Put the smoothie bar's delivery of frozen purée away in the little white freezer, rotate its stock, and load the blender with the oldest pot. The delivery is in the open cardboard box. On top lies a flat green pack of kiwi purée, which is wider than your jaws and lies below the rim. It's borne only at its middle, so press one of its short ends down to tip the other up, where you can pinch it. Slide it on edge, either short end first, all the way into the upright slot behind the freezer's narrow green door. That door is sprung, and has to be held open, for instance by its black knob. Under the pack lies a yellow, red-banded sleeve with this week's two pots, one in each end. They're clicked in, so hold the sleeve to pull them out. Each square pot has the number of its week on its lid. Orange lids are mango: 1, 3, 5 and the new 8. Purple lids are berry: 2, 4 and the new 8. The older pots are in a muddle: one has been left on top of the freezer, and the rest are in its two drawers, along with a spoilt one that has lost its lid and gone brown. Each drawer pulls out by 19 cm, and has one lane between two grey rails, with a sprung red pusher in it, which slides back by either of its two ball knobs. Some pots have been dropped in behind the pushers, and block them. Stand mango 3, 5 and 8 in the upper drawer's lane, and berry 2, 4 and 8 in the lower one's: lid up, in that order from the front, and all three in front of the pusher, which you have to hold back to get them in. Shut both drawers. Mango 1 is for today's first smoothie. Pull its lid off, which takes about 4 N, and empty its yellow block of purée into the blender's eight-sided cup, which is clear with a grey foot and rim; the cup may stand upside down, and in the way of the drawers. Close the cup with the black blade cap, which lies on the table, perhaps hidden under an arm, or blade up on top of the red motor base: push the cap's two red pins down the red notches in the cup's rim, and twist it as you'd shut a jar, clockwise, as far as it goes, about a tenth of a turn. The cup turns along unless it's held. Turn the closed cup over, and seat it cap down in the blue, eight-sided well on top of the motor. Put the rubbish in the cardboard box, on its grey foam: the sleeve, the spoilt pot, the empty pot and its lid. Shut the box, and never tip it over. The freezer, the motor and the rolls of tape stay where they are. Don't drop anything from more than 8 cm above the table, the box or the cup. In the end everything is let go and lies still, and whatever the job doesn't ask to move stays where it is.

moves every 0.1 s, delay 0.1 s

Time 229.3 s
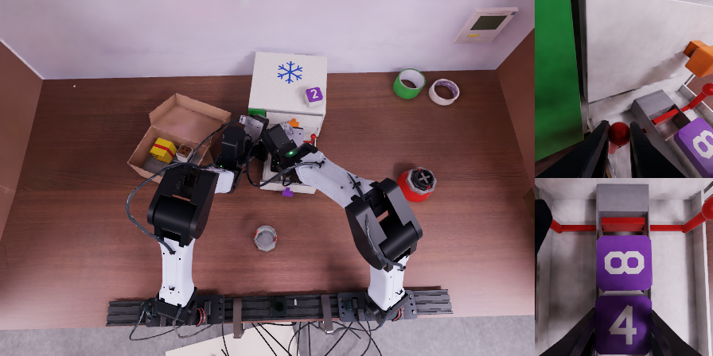C569 R518717350506588547599500488040 L505714372562535571579476443017

R500487517502499503490
R500489512502499502521
R499489511502499502521
R500489511502499502515
R500489511
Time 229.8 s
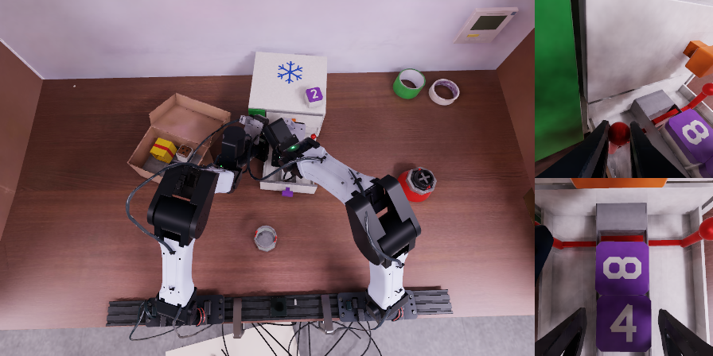C569 R519716354505588548599501488059 L505714372562535571579476443017

R500492508
R499496503
R499480500501499501500
R499462499502499502500
R504443508504497502500
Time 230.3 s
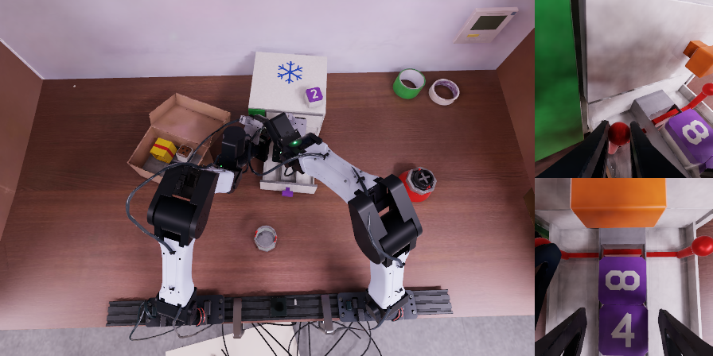C569 R519713355505588548599501489059 L505714372562535571579476443017

R508426517506494503500
R514417529507490504500
R517418533508486503500
R520427535507482501500
R520437534505479500500
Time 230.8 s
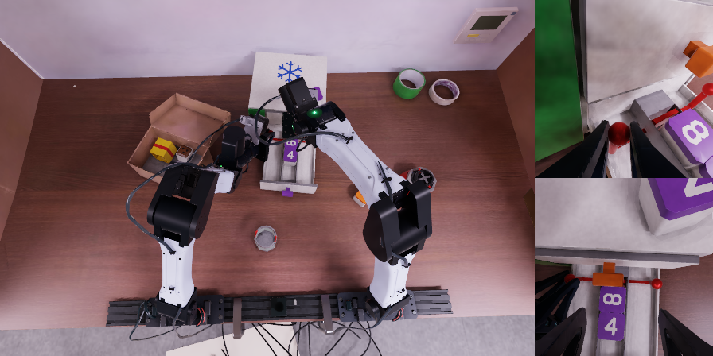C569 R525689365500586550600502496059 L505714372562535571579476443017

R516460532503480499500
R510487527500483498500
R504504519498486498500
R501505514498488499500
R500500509499491500500
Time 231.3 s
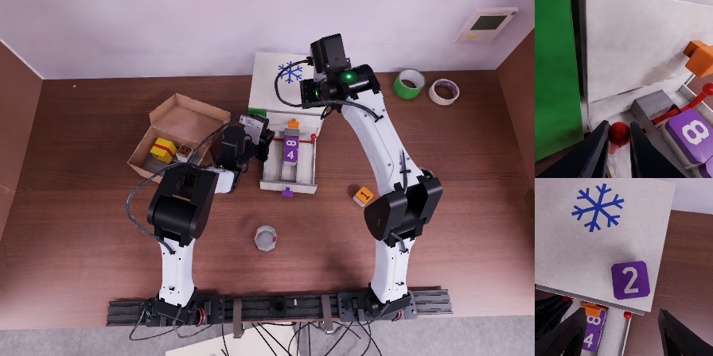C569 R533675378492584553599501514059 L505714372562535571579476443017

R501499508500493500500
R500503507500494500500
R500508506499495500500
R500510506499496500500
R500509507499496500500
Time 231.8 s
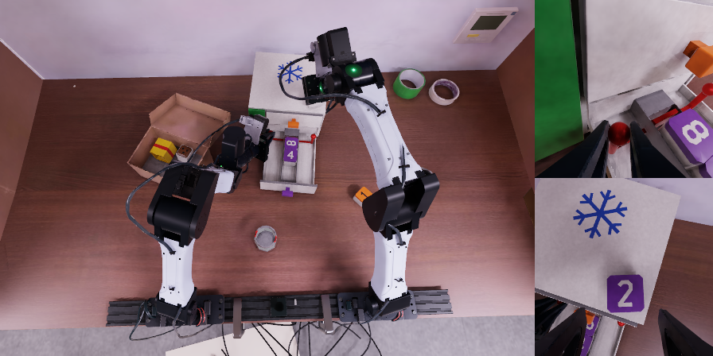C569 R534675381488584553598500522059 L505714372562535571579476443017

R500506507500496501500
R500504506500497501500
R499503503
R498502502
R497502501
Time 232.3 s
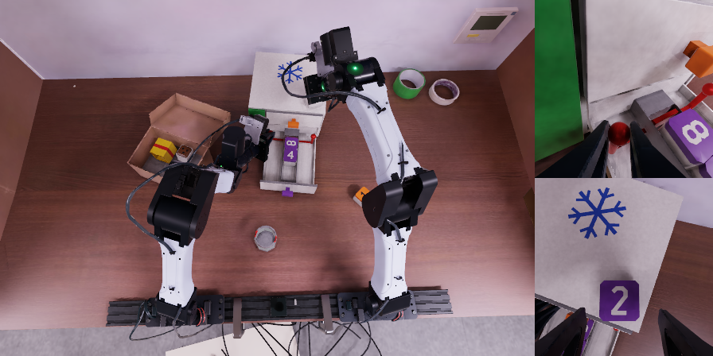C569 R535677383487584552597499525059 L505714372562535571579476443017

R497502501
R497502501
R498502501
R498502501
R499502501
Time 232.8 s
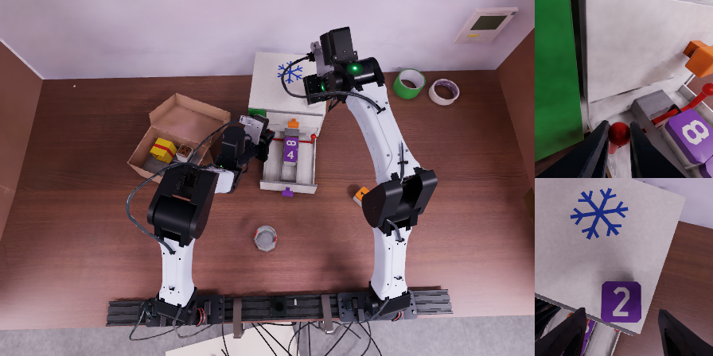C569 R535677383486584552597500525059 L505714372562535571579476443017

hold
hold
hold
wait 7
R497504505
R495508509
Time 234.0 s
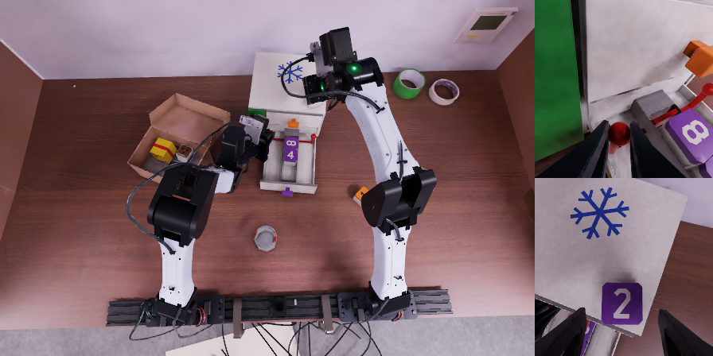C569 R534678383486584552597500526059 L505714372562535571579476443017

R494512510
R495513507
R497511504
R499509501
R499509500
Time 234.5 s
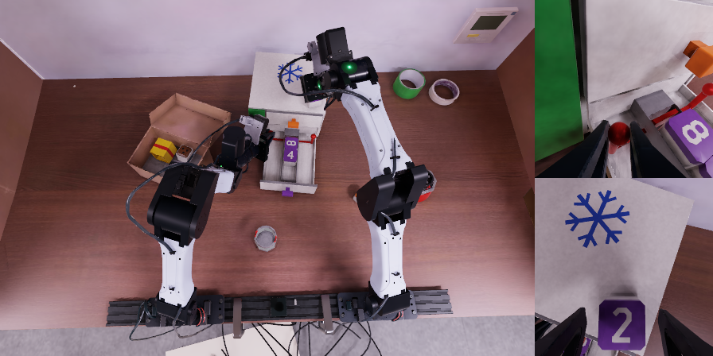C569 R533681387486584553597500526059 L505714372562535571579476443017

R500514497
R501517494497500499500
R501513494
R501508493
R501500493
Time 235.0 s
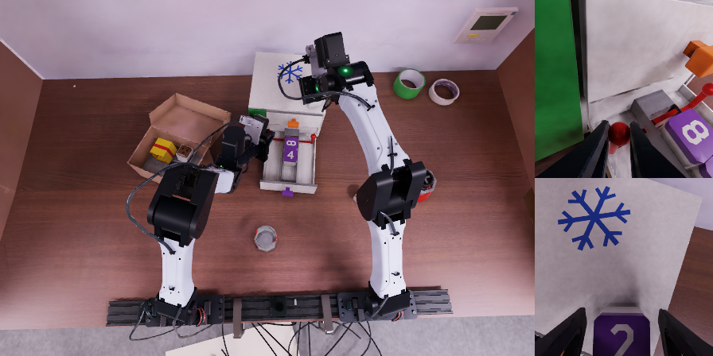C569 R533685389486584553597500526059 L505714372562535571579476443017

R501499494
R501499493
R501498493
R501496494
R500491496
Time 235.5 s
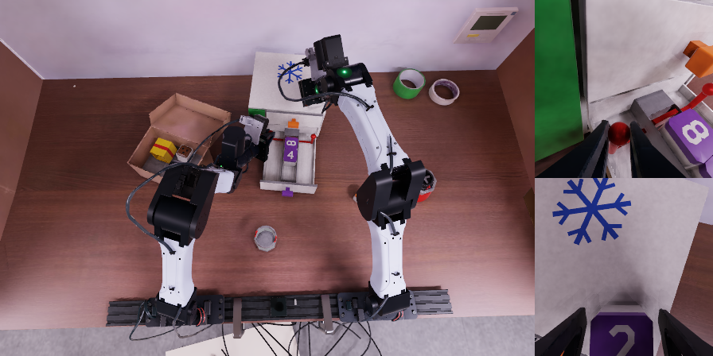C569 R533688388486585551597500526059 L505714372562535571579476443017

R500489498
R500490499
R500494499
hold
hold
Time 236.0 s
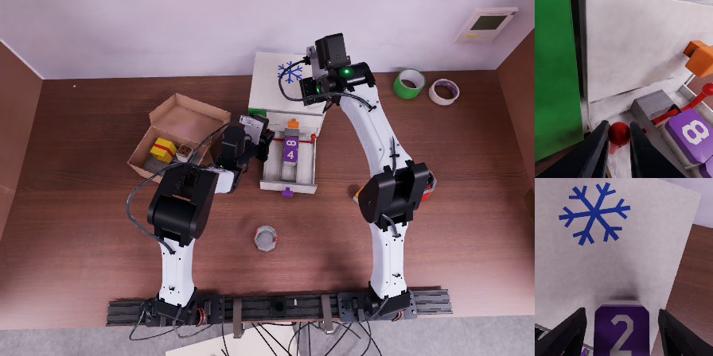C569 R533685387486584553597500526059 L505714372562535571579476443017

R499502500
R499502500
R499502500
R499502500
R499502500
R499502500
R499502500
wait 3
R499501500500500500461
R500501500500500500461
R500501500500500500481
R500501500500500500481
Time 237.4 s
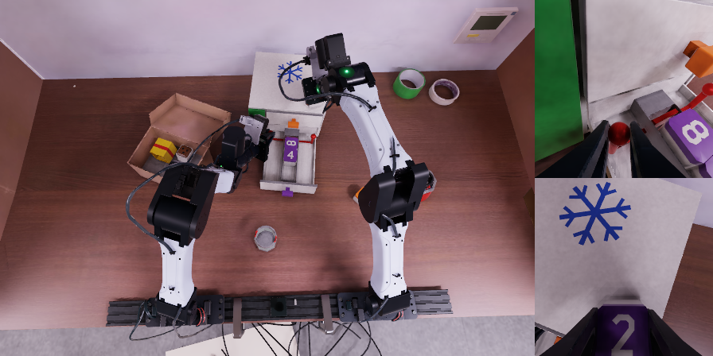C569 R533685387486584552597500526040 L505714372562535571579476443017

R500501500500500500481
R498493497
R497485493
R493481480
R489478470
R492478474503501501490
R494482472504506501490
R498492469504511500490
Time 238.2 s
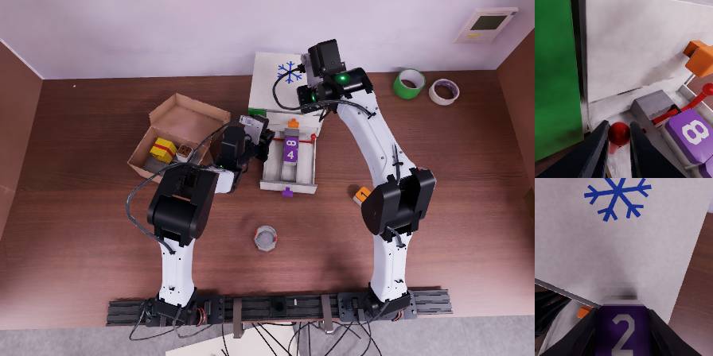C569 R529682378485585550596501527040 L505714372562535571579476443017

R500500461501514500490
R499504461502515500490
R500506464503516500490
R502510464502516500490
R504505477502513500490
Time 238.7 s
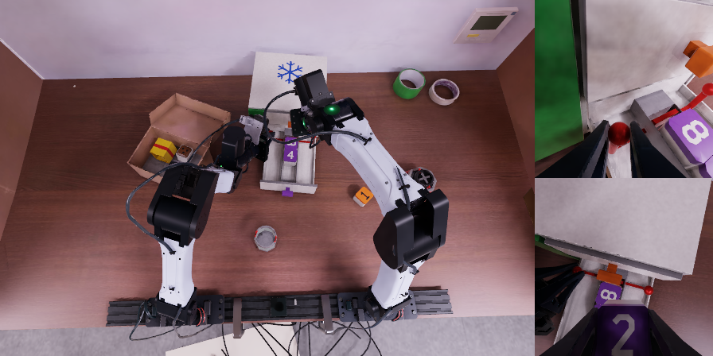C569 R526686362492586551599501514040 L505714372562535571579476443017

R505509480503512500490
R505514480504512500490
R503521472502512499490
R503514479502510500490
R501514482503510500490
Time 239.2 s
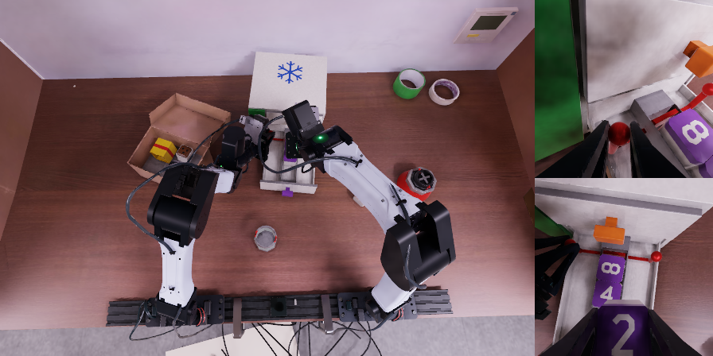C569 R524695350498586551600501503040 L505714372562535571579476443017

R500516481504511500490
R499517479503511500490
R491515487503509500490
R487509497504507500490
R488505503504505500490
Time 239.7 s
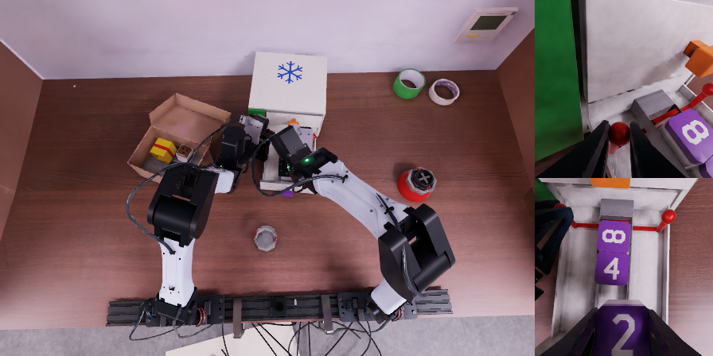C569 R520703342502586551600501494040 L505714372562535571579476443017

R494514504502504498490
R498518506501504498490
R500519505501503497490
R502519503500502497490
R504516502500502497490
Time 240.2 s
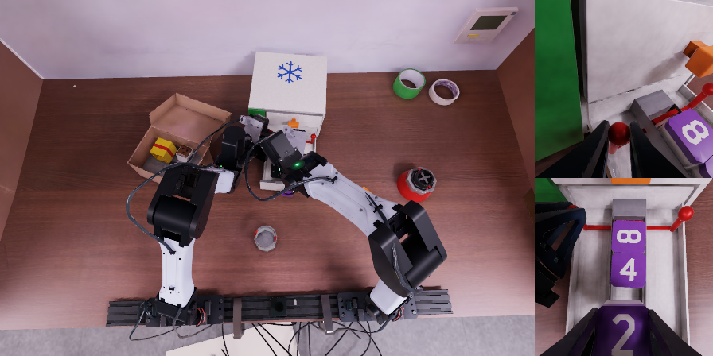C569 R516706343501584554600504492040 L505714372562535571579476443017

R505516500499502496490
R505514500500502496490
R505513500500502497490
R505513500500501497490
R506515500499501496490
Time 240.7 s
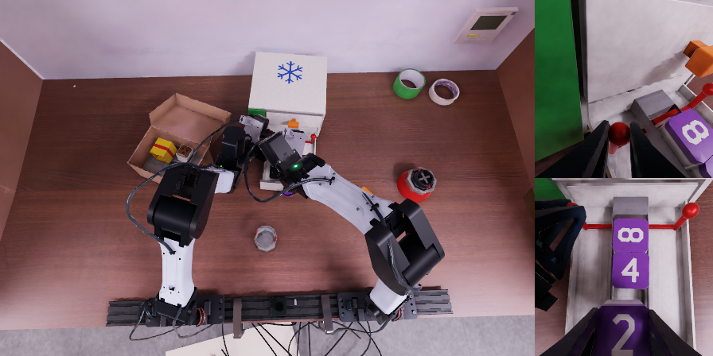C569 R516707343501584554600504491040 L505714372562535571579476443017

R506517501499501496490
R505519501499501496490
R506519500499501496490
R506517500499501496490
R506513500499501496490
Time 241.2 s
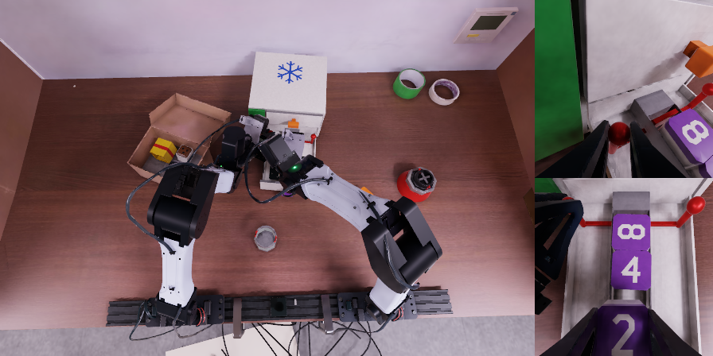C569 R516710343502584554600504491040 L505714372562535571579476443017

R506512500499501497490
R506511500500501497490
R506511500499501497490
R506509500499501496490
R505507500499501497490
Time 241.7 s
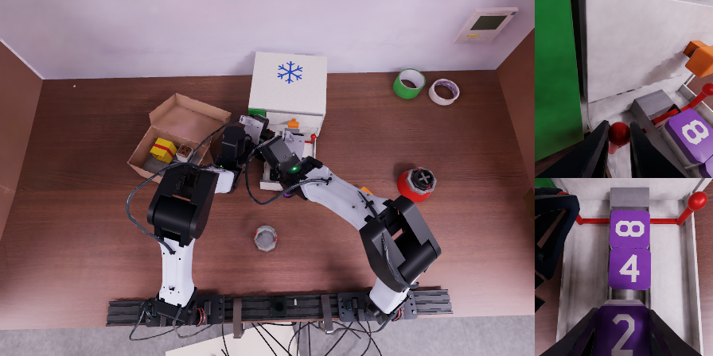C569 R516711343502584554600503491040 L505714372562535571579476443017

R504507500
R504507500
R504507500
R504507500
R508495500
R512483501
R508482501
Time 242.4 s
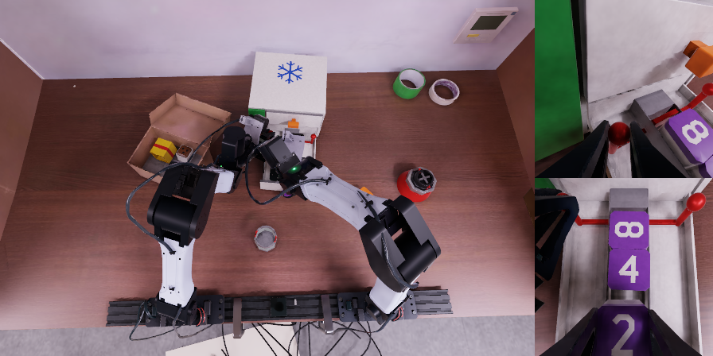C569 R517711342504585553600501491040 L505714372562535571579476443017

R500480504
R497485506503500502490
R496490506503500502490
R497493506503500502490
R498494506503500501490
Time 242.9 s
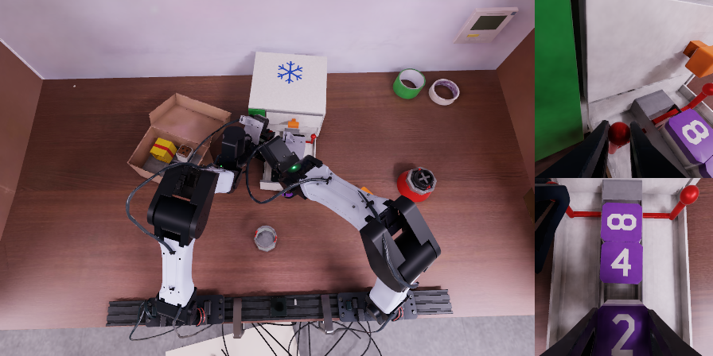C569 R518711342505586552600499491040 L505714372562535571579476443017

R499494506
R499495504
R499495504
R499498504
R499500503
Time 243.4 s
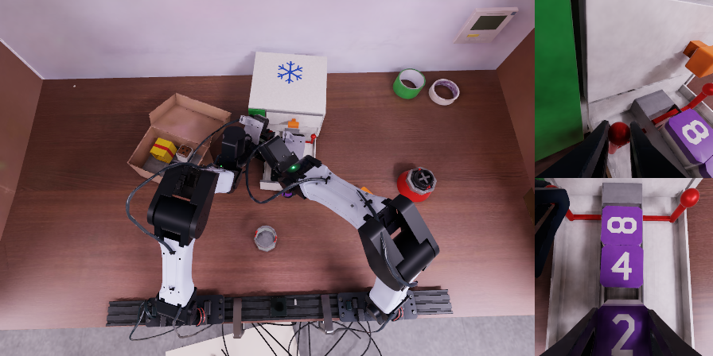C569 R518712342506585553600499490040 L505714372562535571579476443017

R500503502
R500503501
hold
R500497501
R500496501
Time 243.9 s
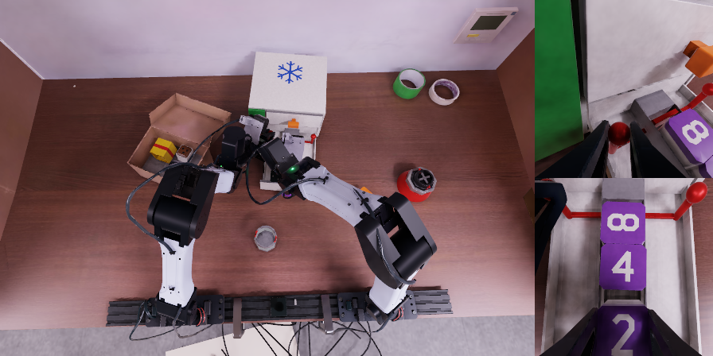C569 R518714343506585553600499490040 L505714372562535571579476443017

R500496501
R500495501
R500495501
R500495501
R500495501
R500495501
R500496501
R499496501
R499495501
R499495501
R499495501
R499496500
R498496500
R499496500
R499498501
hold
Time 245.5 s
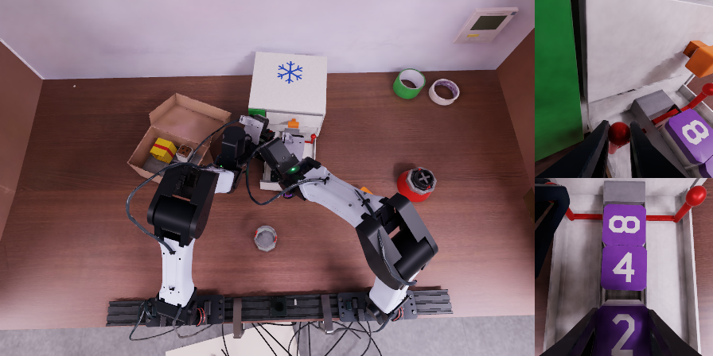C569 R517713343505584554600500491040 L505714372562535571579476443017

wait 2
R499507500
R499514500
R500515499
R501513499
R501511499498501499521
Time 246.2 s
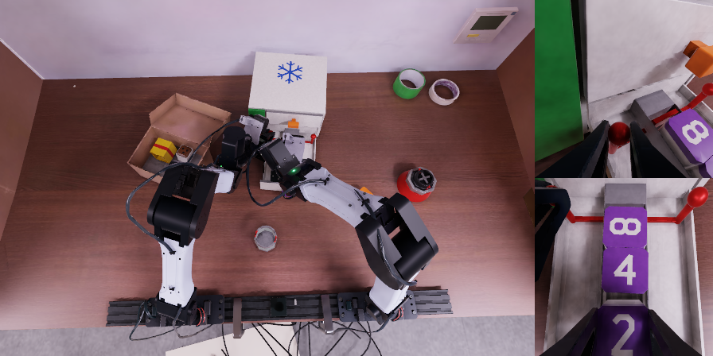C569 R517714343504583555600501491040 L505714372562535571579476443017

R501511498498501499521
R500511498498500499516
R501511499
R502511498
R501511497497500499500
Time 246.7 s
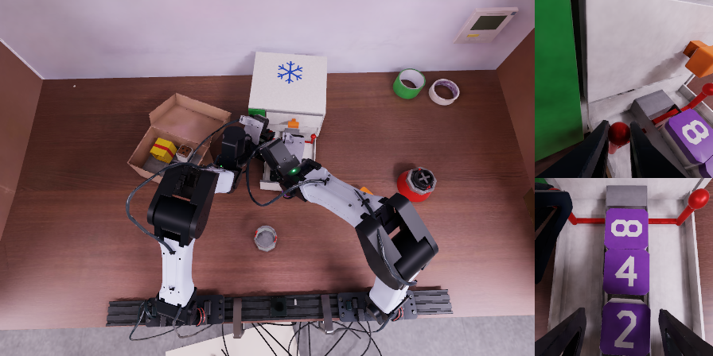C569 R517714344504583556600502491060 L505714372562535571579476443017

R500493501500501501500
R500474505503501503500
R498461501505501503500
R493448499508500504500
R490451489512500504500
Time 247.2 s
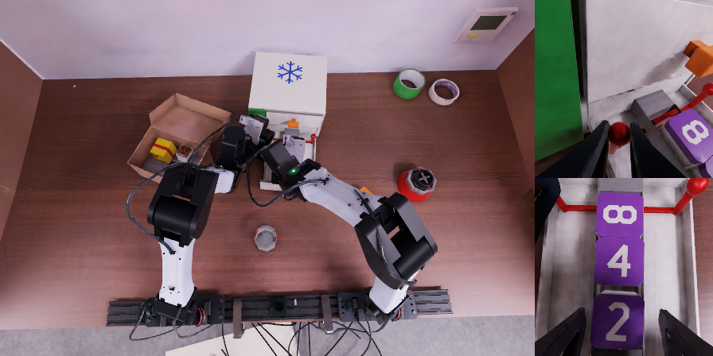C569 R519714341506585552600499491060 L505714372562535571579476443017

R488461477515501503500
R491477468514501501500
R498493464513503499505
R502497465513504498505
R503496466513504498500
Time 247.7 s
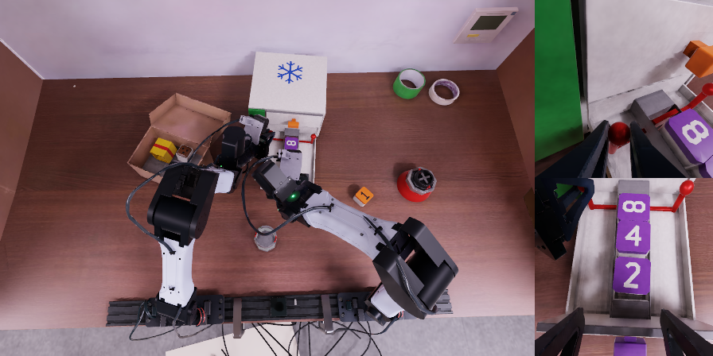C569 R514708330503578563600501494063 L505714372562535571579476443017

R503498475513504500500
R503500485512505501500
R504502490510505500500
R503497495508504501500
R503499501506503501500
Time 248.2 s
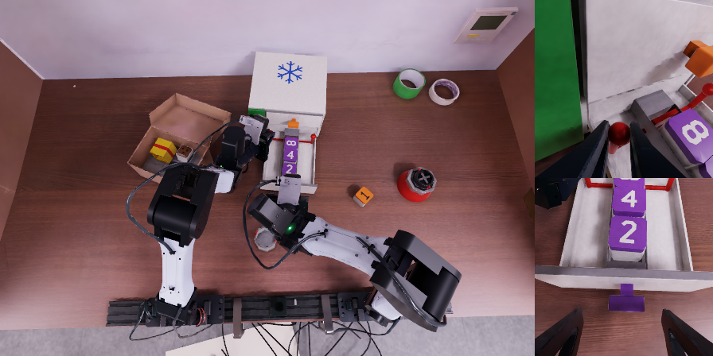C569 R515713320506571570600499493064 L505714372562535571579476443017

R503501505504503500500
R503504505503502499500
R504506505502502499500
R505506505502502498500
R505506505502502498500
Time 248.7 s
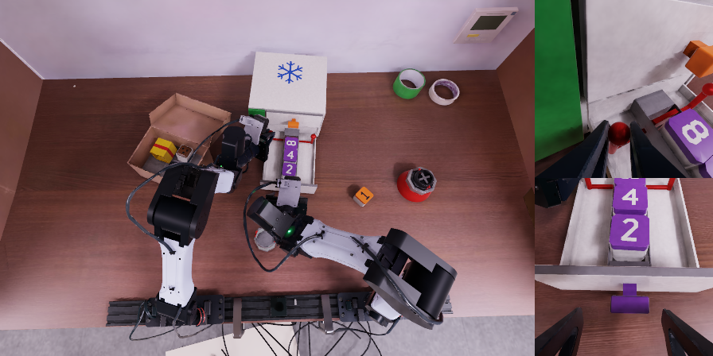C569 R514715321505569572600502492064 L505714372562535571579476443017

R506507506502502498500
R506505506502502498500
R506502504501501498500
R505499503
R505498503
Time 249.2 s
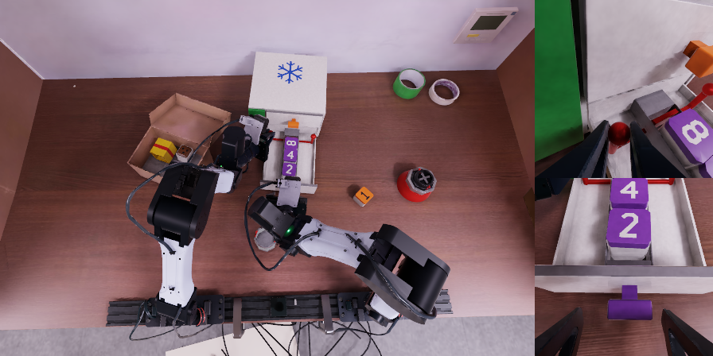C569 R514718322505569572600502491064 L505714372562535571579476443017

R504498503
R503498502
R502498502
R502498501
R502498501
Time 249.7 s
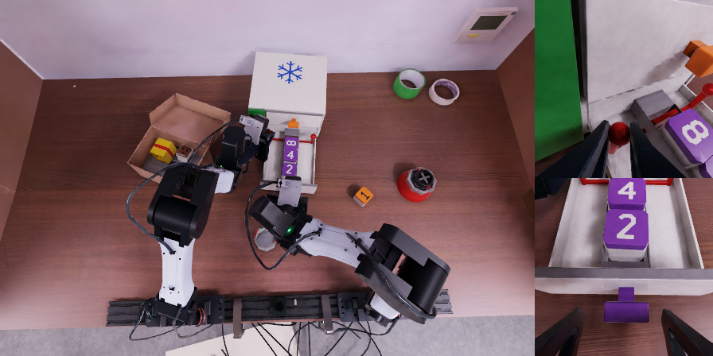C569 R515718322506569572600501491064 L505714372562535571579476443017

R501498501
R501498501
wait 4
L498500494500503503490
L496500489500506505490
L497500483500510507490
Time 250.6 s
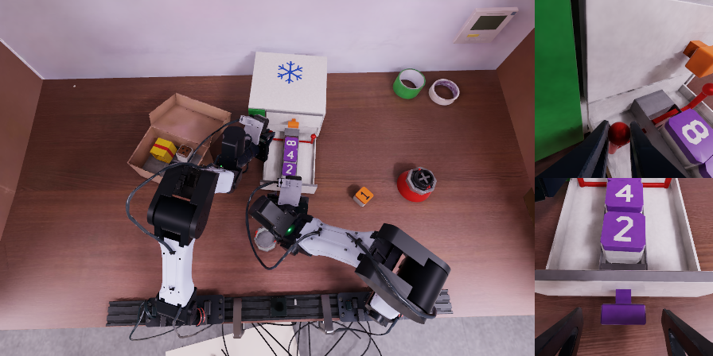C569 R515718322507568573600500490064 L505714371562535571579476443017

L499499477501513509490
L499499482502512507490
L500499487503509505490
L500500491503507504524
L500500492502506504524
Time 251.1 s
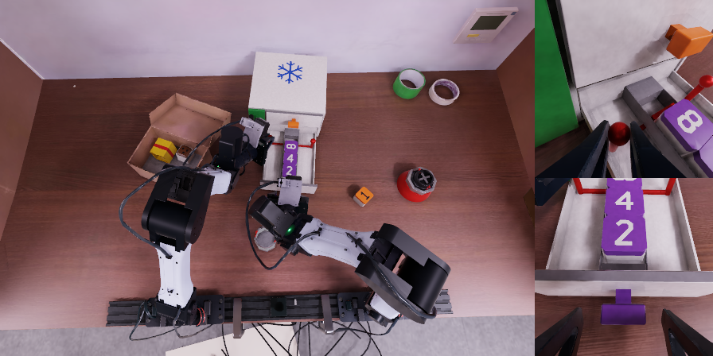C569 R515718322507568573600500490064 L504714367565540565575478438019

L500499493502505503518
L500493498503503501500
L499492500503502500500
L498491501
R500500504 L490482493502500500500
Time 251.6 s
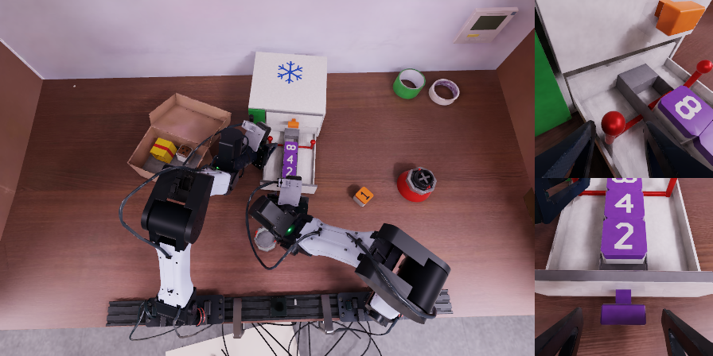C569 R515718322507568573600500490064 L505716365567542562573481434039

R500500508 L483472485501500501500
R500500510 L479464482
R498501514501499500500 L478463481503505504500
R496502517 L478469477502509507500
R496504516 L482476478502510508500
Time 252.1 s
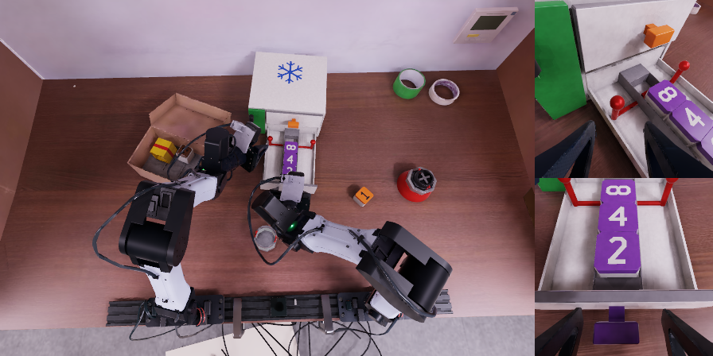C569 R517717326507567574599501489064 L496707358566545560573482434039

R497504524502499499500 L483474478504513510500
R498504533504500499500 L482474476503514511500
R498503534504500498500 L484473481505514510500
R499502538505500498500 L484464486509515510506
R500500544507500498500 L483460487510516511506
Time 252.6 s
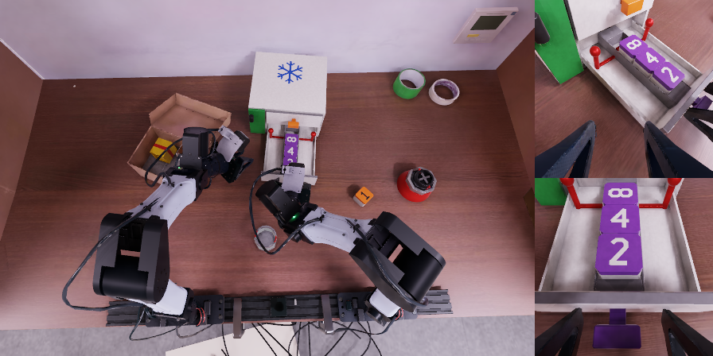C569 R518717334507564576600502490064 L487701344567559546564485425041

R500500543507500498500 L484462490510514510500
R500499545508500497500 L492468501512510506500
R500499548509500497500 L498478507511507503500
R500499545508500497500 L501487507506504501500
R500498546508500497500 L501489507504502500500
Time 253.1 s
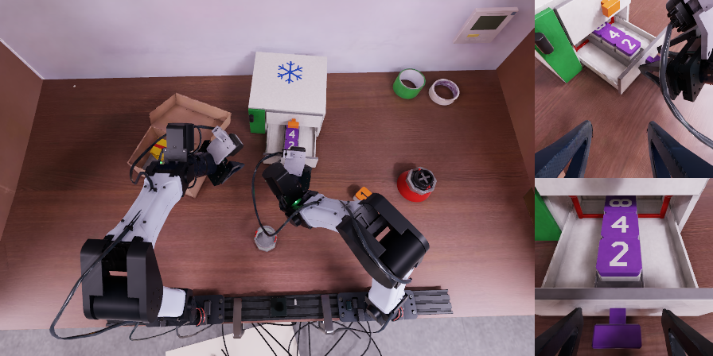C569 R519717349508556583599501490064 L482694339567563540555495416045

R500498547508500498500 L501488508503501500500
R500498545508500499500 L501488508503500499500
R500498541506500499500 L501491507
R499498536505500499500 L501497503
R499498533505500500500 L500498503
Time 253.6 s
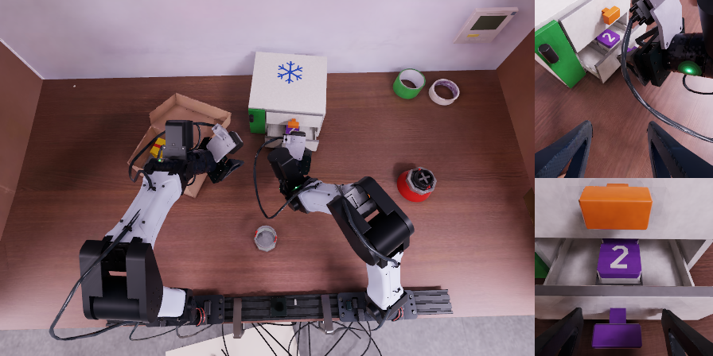C569 R520717363509548587600500490064 L482691340567562541553498416045

R499498530505500501500 L500499502
R498498523503500501500
R498498521
R497498520
R497498522
